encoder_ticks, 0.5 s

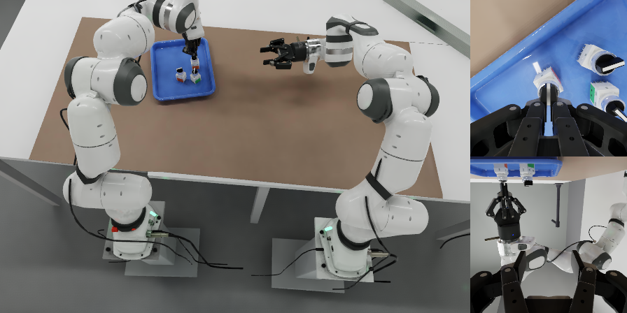R joints -5 40 16 -90 79 92 52, 607 -41 175, -25 97 0, -97 -25 0, 60. L joints -2 29 -18 -89 10 117 91, 674 251 81, 1 0 -100, -94 34 -1, 6. Camera -283 16 1114, 43 2 -90, 8 -100 2
1991,2507,2232,1022,2944,3091,2634,60,2022,2373,1843,1040,2159,3377,3080,6

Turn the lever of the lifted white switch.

1991,2507,2232,1022,2944,3091,2634,60,2023,2374,1839,1043,2158,3370,3079,0
